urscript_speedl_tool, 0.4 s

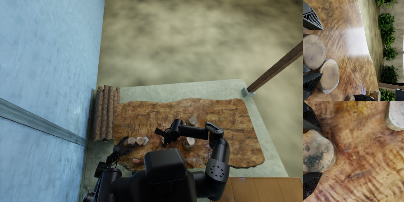R 131 1303 243, -8 100 4, 41 0 91, 82. L -167 1269 241, 63 34 70, 75 0 -66, 85. Camera 1310, 0 90 44, 100 0 0

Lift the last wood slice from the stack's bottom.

speedl(in_tool([0.003, 0.001, -0.017, 0.00, 0.01, 0.00]), a=5) # right
rq_move(99) # right
speedl(in_tool([0.015, 0.002, -0.010, -0.01, 0.00, 0.00]), a=5) # left
rq_move(43) # left
